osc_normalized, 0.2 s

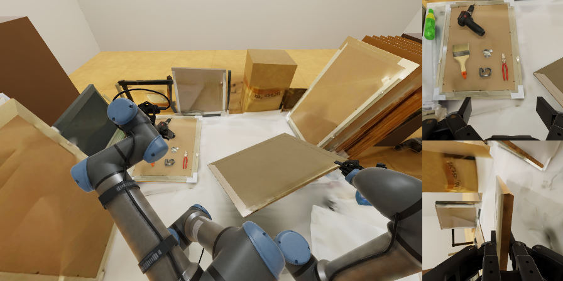R 393 -635 216, 79 50 -36, -28 -22 -93, 17. L 381 308 441, 49 0 -87, -3 -100 -2, 87. Camera -128 58 972, 68 1 -73, 1 -100 -1

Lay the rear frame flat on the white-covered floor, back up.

[-0.026, -0.012, -0.056, 0.019, 0.008, -0.013, 0.99, 0.000, 0.000, 0.000, 0.000, 0.000, 0.000, -0.99]
